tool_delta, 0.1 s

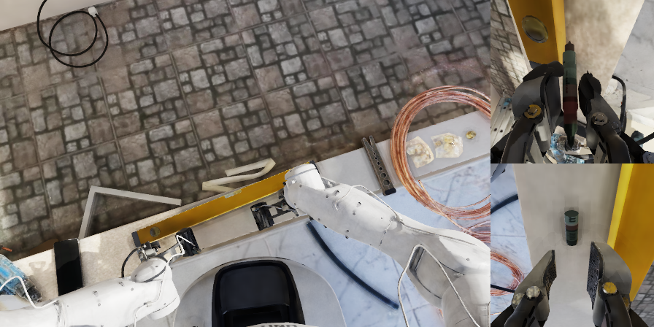R 127 1057 139, -5 100 2, -38 -4 92, 29. L -256 1035 -8, -27 92 29, 35 37 -86, 13. Camera 1099, 0 97 23, 100 0 0

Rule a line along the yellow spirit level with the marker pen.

R476519487500504500517 L500500500500500500487
